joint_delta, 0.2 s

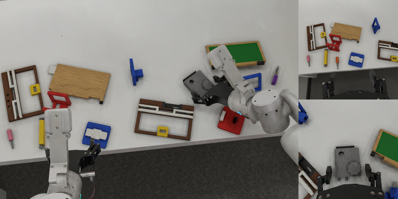R joints 47 22 -59 -52 47 30 8, 637 -119 33, 60 36 -71, 51 -86 0, 71. L joints -5 25 10 -124 -78 66 63, 461 217 207, 71 -1 -70, -2 -100 0, 71. Camera 193 89 1060, 38 -5 -92, -12 -99 0

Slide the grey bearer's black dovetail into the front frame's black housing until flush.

R508481495534495488508500
